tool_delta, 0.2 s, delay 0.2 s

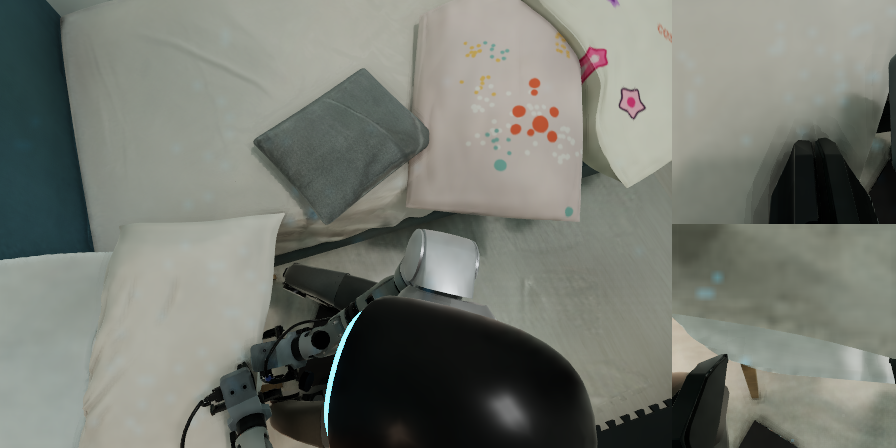R -164 787 -69, -80 56 -23, -22 8 97, 78. L -186 701 -74, -35 54 76, 94 16 32, 0. Camera 1261, 0 95 30, 100 0 0

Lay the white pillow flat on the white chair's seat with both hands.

R488503496500499498499 L483513495498495498500
